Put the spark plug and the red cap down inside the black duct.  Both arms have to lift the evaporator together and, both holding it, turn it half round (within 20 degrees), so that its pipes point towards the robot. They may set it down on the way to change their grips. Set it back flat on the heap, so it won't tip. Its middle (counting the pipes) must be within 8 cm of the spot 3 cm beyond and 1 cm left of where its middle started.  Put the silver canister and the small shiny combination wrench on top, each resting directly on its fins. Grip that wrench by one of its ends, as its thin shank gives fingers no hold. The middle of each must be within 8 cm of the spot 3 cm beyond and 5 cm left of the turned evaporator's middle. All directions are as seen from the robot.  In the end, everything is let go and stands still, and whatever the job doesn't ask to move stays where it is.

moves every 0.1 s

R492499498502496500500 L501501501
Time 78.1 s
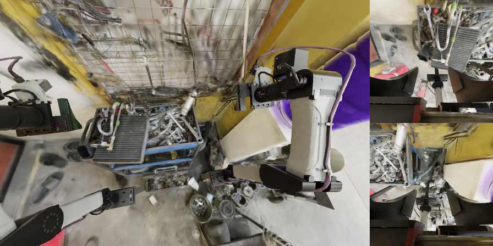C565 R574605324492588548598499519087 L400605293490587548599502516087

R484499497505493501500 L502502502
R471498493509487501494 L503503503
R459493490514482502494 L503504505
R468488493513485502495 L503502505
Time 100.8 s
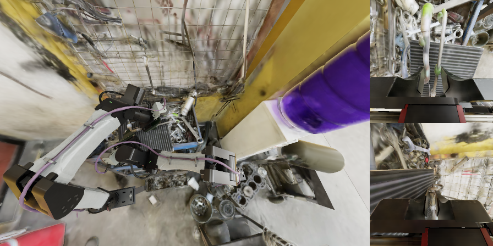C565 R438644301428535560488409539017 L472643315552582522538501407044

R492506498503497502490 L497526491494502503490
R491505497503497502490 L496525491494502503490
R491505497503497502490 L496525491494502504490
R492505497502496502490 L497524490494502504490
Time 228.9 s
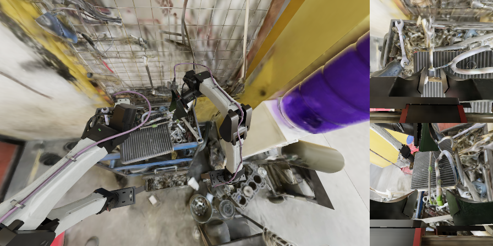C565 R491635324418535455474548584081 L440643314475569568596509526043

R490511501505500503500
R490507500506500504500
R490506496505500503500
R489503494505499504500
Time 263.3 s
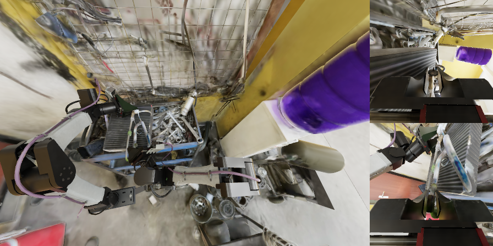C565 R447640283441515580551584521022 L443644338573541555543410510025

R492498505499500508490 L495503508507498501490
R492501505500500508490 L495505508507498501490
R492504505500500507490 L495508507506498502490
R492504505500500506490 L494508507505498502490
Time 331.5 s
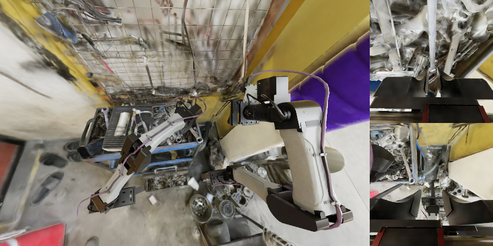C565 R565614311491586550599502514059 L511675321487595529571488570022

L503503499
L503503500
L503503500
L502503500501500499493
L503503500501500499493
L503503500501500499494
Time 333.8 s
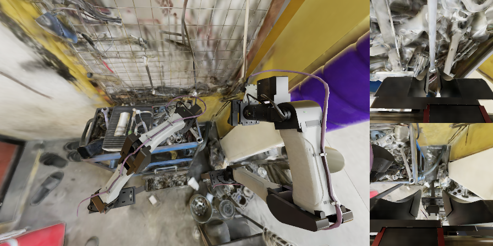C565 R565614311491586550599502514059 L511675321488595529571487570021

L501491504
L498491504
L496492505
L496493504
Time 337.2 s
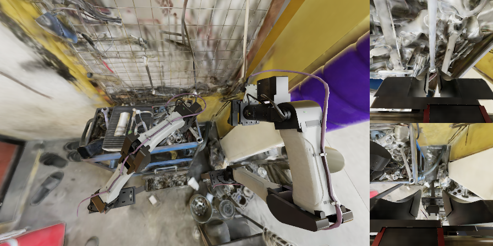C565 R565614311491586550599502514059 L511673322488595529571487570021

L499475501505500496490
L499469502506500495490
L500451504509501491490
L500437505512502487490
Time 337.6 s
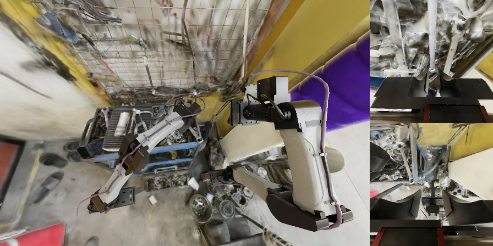C565 R565614311491586550599502514059 L509673321488595529571488569021

L499426505513503484490
L499420506514504482490
L494423506514505483490
L488429503512506485490
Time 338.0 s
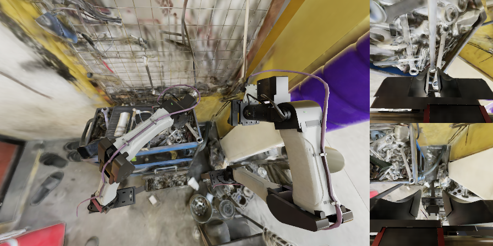C565 R565614311491586550599502514059 L505652321500593537571474566021

L479441501509508489490
L473450500508509492490
L469457499507509494490
L481467499506508494490
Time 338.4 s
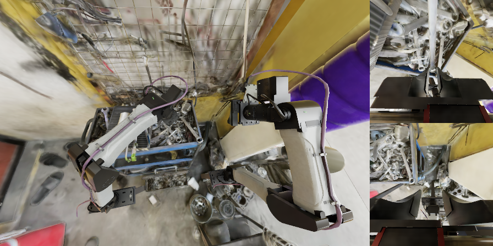C565 R565614311491586550599502514059 L494642321505592540573470562021

L480470498506508496490
L475473496505509497490
L466473494504510499490
L471472497504508498490
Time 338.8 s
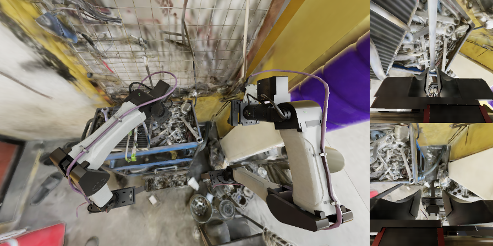C565 R565614311491586550599502514059 L485639322506592539576471557021

L470471495504508498490
L469474491503510499490
L463474489502510500490
L470476489503508500490
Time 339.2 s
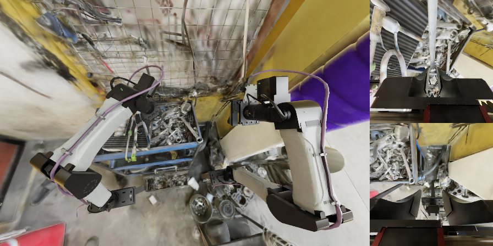C565 R565614311491586550599502514059 L473635322506592538580473553021

L470476489503509500490
L468478487502510501490
L462477488502511501490
L469479489502509500490
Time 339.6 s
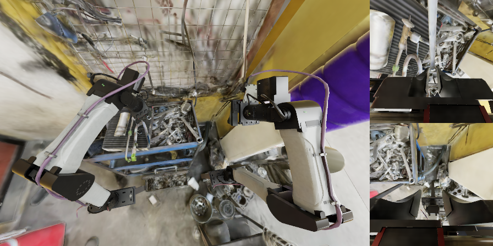C565 R565614311491586550599502514059 L461632321505593535584476549021

L470478488503510500490
L470477486503511500490
L465475486503512501490
L471476488504509500490
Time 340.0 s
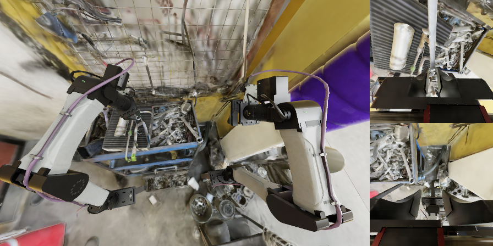C565 R565614311491586550599502514059 L449630319505595532588481544021

L473478485504511500490
L473478482505513500490
L467478479505515501490
L473481481505512500490
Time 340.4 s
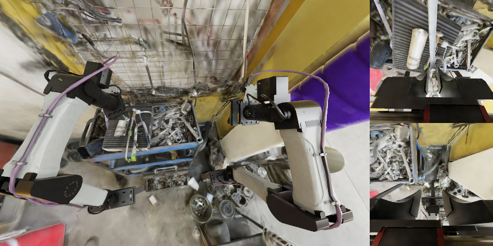C565 R565614311491586550599502514059 L438627316505595532591483537021

L476488476504514501490
L477494472503516500490
L472496468503518501490
L479492476504515500490
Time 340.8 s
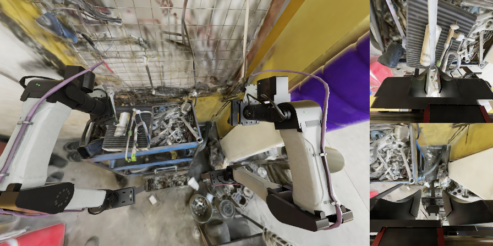C565 R565614311491586550599502514059 L429628309506596529595485528021

L482494475505516500490
L482498473504517500490
L478502469504518500490
L483498478505514500490
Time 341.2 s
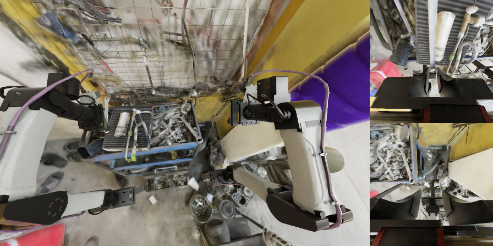C565 R565614311491586550599502514059 L419629300508596526598488516021

L491502483505514500490
L496507487504512499490
L497511488503510499490
L497506493505508499490
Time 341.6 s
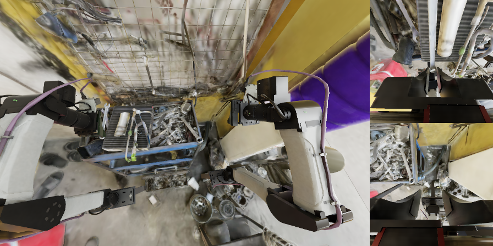C565 R565614311491586550599502514059 L416634294510597520599488507021

L500503499507506499490
L502502502508505498490
L503502503507504498490
L503503504507503498490
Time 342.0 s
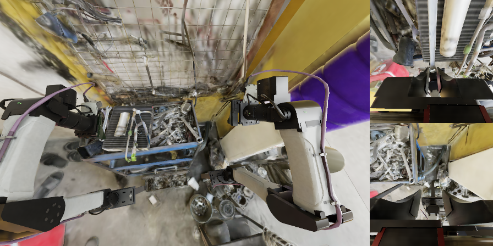C565 R565614311491586550599502514059 L415637293511598519599488503021

L504503504507502498490
L504504504506502498490
L504502504506501498490
L504499505507501498490
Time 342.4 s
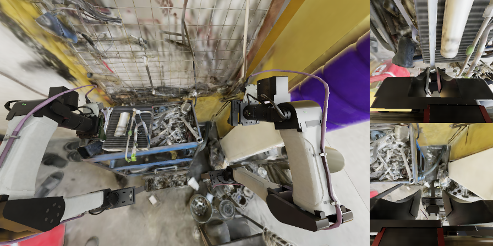C565 R565614311491586550599502514059 L414639293511598518599488502021

L504498505507501498490
L504497505507501498490
L505497504507501498490
L505497504506501498490
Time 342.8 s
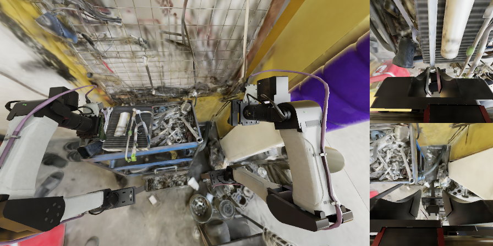C565 R565614311491586550599502514059 L414639293511598518599489502021

L505497503506501498490
L505496504506501498490
L505496504506501498490
L505496504506501498490
L505496504506501498490
L505496504506501498490
L504497503506500499490
L503496502505500499490
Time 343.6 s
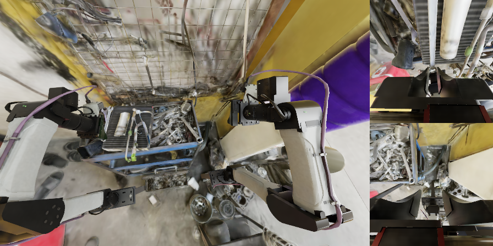C565 R565614311491586550599502514059 L415639294512597521599487501021

L502497501504500499490
L502498502
hold
hold
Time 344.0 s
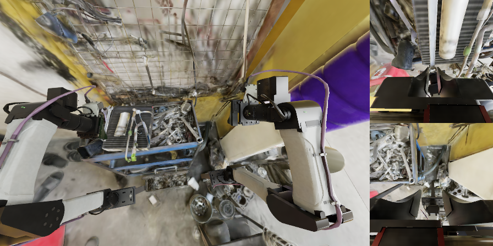C565 R565614311491586550599502514059 L415639294513597523599487501021

hold
hold
L500506501499499500490
L500514502
L500522503496498500490
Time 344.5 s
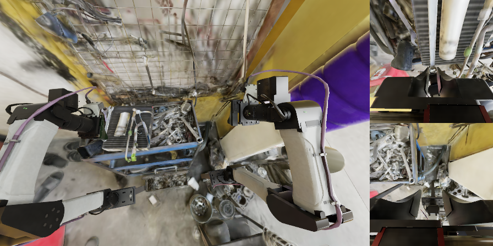C565 R565614311491586550599502514059 L415640294513597523599487500021

L500525504495498500490
L500523506496498501490
L500523506496498501490
L499523505495498501490
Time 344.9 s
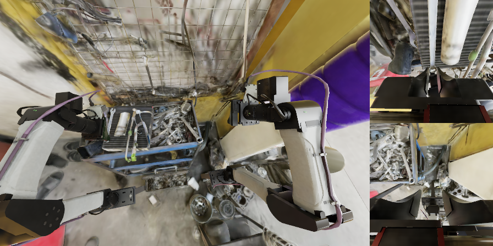C565 R565614311491586550599502514059 L415645294513597521599486501021

L499522504495498501490
L499521503495498501490
L499520502495498501490
L499518502495498501490
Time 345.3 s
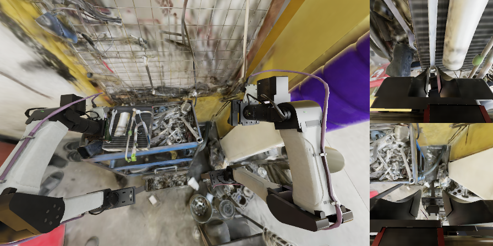C565 R565614311491586550599502514059 L415649295513597520599486501021

L499518502495498501490
L500518502495498501490
L500519501495498501490
L500516501495498501490
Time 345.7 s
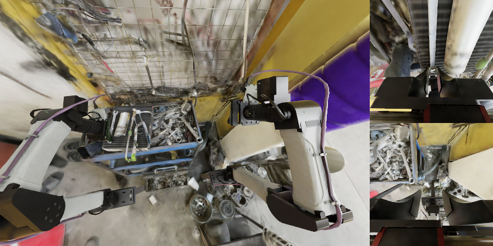C565 R565614311491586550599502514059 L415652295514597520599486501021

L500513500496498501490
L500513500496499501490
L500513500496499501490
L500513500496498501490
L500513500496498501490
L500513500496499501490
L500513500496498501490
L500508500496498501490
L500504500496499501490
L500504500496499501514
L500504500496498501511
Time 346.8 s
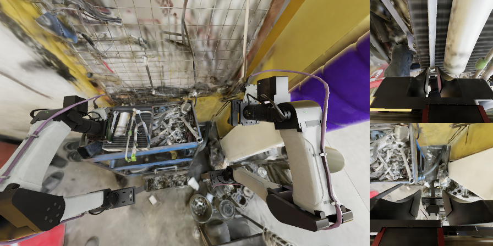C565 R565614311491586550599502514059 L415652295514597520599486502023

L499504500495499501508
L497505500495499503500
L497505500495499503500
L497505500496498503500
L497496500496499503500
L496488500496499503500
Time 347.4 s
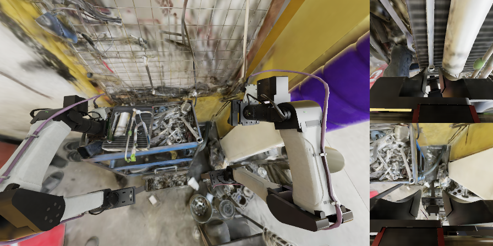C565 R565614311491586550599502514059 L416651296515597521599485502031

L495480500497499503500
L494478496496498502500
L488475491498498502500
L482471488501498502500
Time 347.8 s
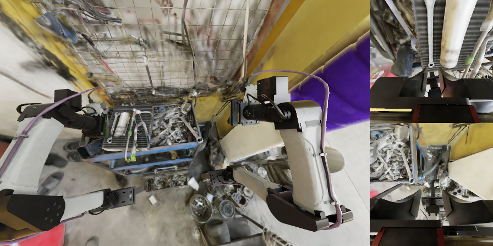C565 R565614311491586550599502514059 L414643298513596525599486502031

L470461487508497502500
L464450487515497501500
L469451489516499501500
L476458491514501500500
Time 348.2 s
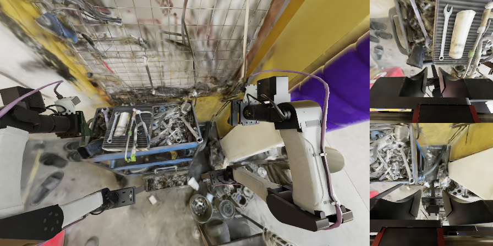C565 R565614311491586550599502514059 L402631296508591540599488507031

L491478494507504499500
L499491495502504498500
L504498496499503498500
L504498497
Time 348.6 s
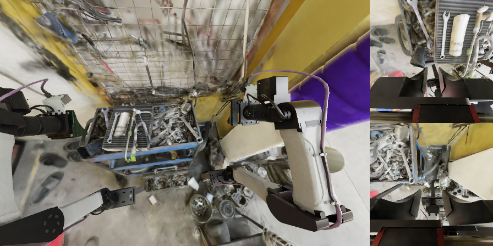C565 R565614311491586550599502514059 L400626295509588546599487504031

L503498497
L502498497
L502498497
L502498497
L502498497
L502498497
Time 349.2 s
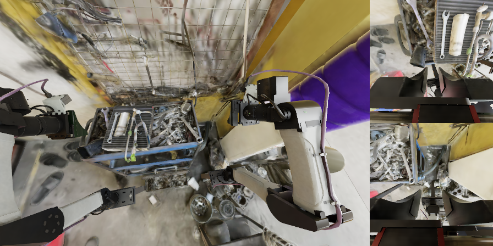C565 R565614311491586550599502514059 L400625294510588546599487504031

L501498498
L501499499
hold
hold
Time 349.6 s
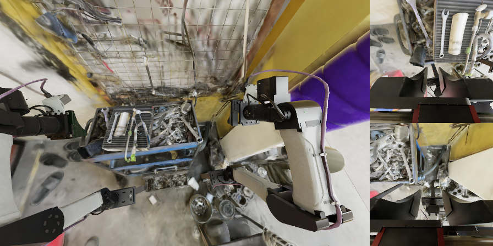C565 R565614311491586550599502514059 L400625294510589545599487503031

hold
hold
hold
hold
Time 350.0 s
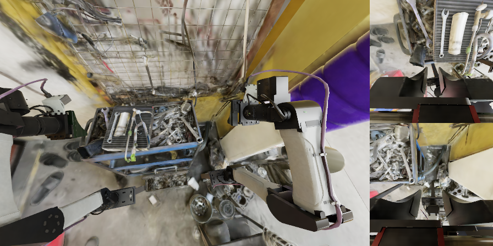C565 R565614311491586550599502514059 L400625294510589545599487503031

hold
hold
hold
hold
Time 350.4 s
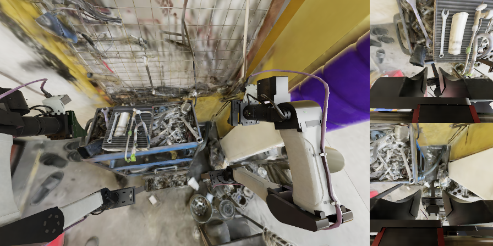C565 R565614311491586550599502514059 L400625294510589545599487503031

hold
hold
hold
hold
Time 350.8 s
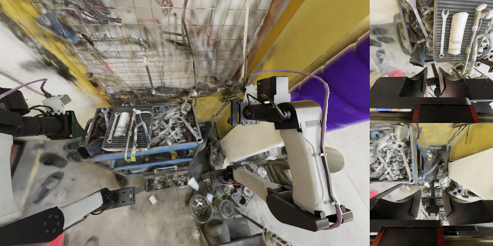C565 R565614311491586550599502514059 L400625294510589545599487503031

done
